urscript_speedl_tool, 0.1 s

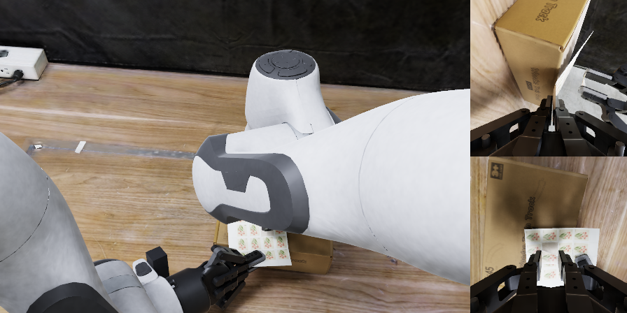R 62 682 430, 0 100 1, 6 0 -100, 21. L 39 727 369, 82 18 54, -2 -94 34, 2. Camera 804, 1 77 63, 100 -1 0

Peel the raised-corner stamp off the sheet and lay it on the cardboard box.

speedl(in_tool([0.029, -0.017, 0.002, 0.00, 0.00, 0.00]), a=5) # right
rq_move(255) # right
speedl(in_tool([-0.022, 0.043, -0.076, 0.00, 0.00, 0.00]), a=5) # left
rq_move(255) # left
